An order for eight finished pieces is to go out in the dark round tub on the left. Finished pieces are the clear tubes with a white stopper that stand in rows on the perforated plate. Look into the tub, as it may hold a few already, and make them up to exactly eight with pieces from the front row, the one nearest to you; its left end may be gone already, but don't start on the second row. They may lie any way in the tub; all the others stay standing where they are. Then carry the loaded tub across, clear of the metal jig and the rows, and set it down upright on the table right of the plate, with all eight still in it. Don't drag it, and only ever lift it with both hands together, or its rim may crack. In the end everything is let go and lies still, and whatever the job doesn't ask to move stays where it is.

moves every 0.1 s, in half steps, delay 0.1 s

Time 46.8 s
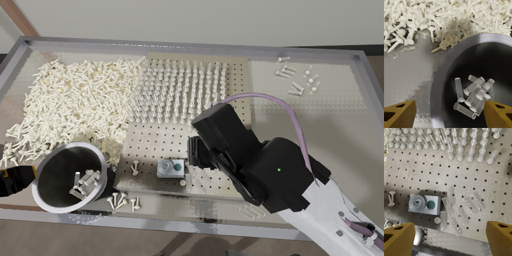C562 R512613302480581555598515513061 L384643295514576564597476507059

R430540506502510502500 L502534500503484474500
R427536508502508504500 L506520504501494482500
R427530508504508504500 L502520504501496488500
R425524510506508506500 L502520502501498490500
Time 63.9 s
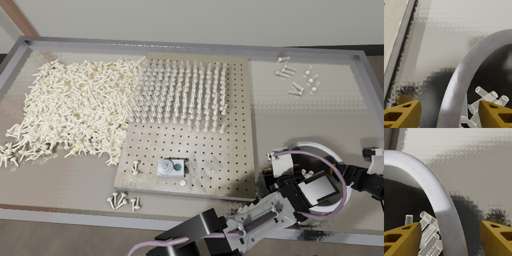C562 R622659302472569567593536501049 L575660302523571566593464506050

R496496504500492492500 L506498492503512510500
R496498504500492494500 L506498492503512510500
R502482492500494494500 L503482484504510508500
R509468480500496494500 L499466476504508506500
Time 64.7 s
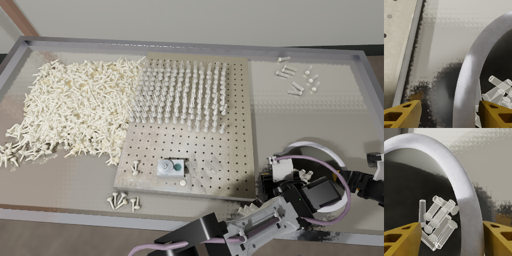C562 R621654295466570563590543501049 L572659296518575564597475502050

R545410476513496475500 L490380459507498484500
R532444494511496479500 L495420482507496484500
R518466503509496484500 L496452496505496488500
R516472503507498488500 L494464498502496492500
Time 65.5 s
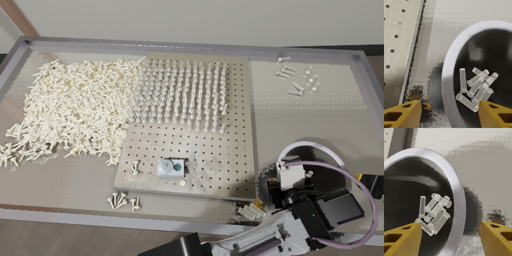C562 R626643290470570565593536504049 L571646289521573566595470502050

R506488502 L498478500
R502496500
L500508498
L500510498
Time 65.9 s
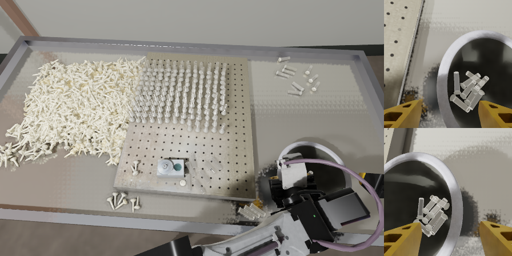C562 R627641291472570566594534505049 L571641290523571567594467503050

L500510498
L500510498
L500510498
L500510498
L500510498
L500508500
L500508500
L500508500
L500508500
L502506500
L502504500
L502504500
L502504500
L502504500
L502504500
L502504500
L502504500
L502504500
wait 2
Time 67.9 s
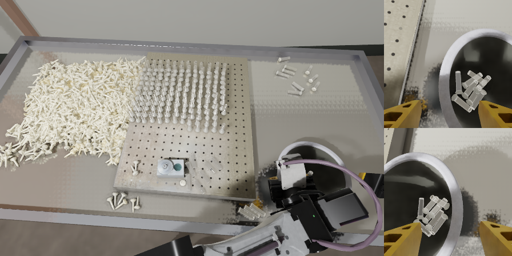C562 R627641291472570566594534505049 L571642289523571567595468503050

hold
hold
hold
hold
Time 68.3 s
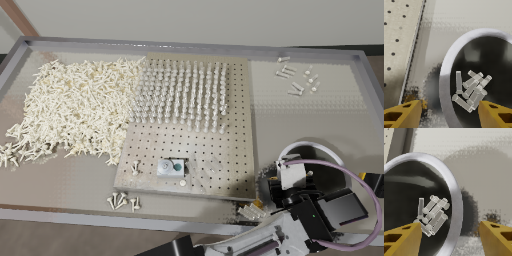C562 R627641291472570566594534505049 L571642289522571566595468503050

done
